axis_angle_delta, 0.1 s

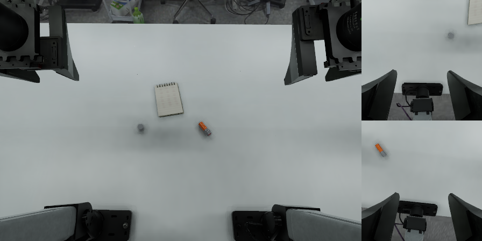R 271 -235 276, 37 6 -93, 11 -99 -2, 75. L 278 247 268, 38 -1 -93, 3 -100 3, 76. Camera 56 -1 555, 40 1 -92, 1 -100 -1

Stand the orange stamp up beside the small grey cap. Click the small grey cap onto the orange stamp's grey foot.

right position: 0.9 4.4 -5.4; rotation: -0.38 0.66 0.65 10.7; gripper: 6.8
left position: 0.1 -2.8 -4.7; rotation: -0.11 0.31 0.94 13.4; gripper: 6.8
